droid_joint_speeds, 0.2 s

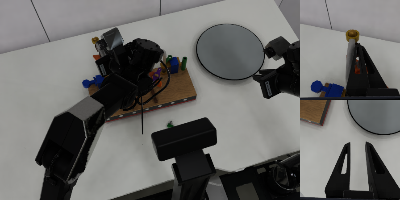R joints 9 66 -58 37 5 -5, 231 -292 187, 68 18 -71, 26 -97 0, 22. L joints -49 124 -96 6 62 -31, 439 71 178, 92 29 -26, 30 -95 1, 0. Camera -105 101 902, 43 -13 -89, -28 -96 0

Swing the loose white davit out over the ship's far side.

[0.00, 0.00, 0.00, 0.00, 0.00, 0.00, 0.78, 0.02, 0.02, -0.02, 0.05, 0.05, -0.04, 1.00]
